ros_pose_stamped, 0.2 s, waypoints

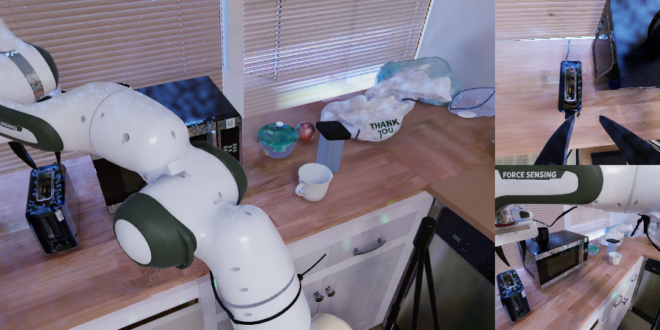R 658 302 290, 11 -3 -99, -9 -100 3, 49. Camera -191 181 848, 71 -34 -62, -43 -90 0
pose: {position: {x: 0.6580, y: 0.3017, z: 0.2896}, orientation: {x: 0.997, y: -0.043, z: 0.055, w: 0.015}}
gripper: {position: 0.0490}

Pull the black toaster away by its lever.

pose: {position: {x: 0.6381, y: 0.3343, z: 0.2551}, orientation: {x: 0.999, y: -0.040, z: 0.010, w: 0.001}}
gripper: {position: 0.0493}
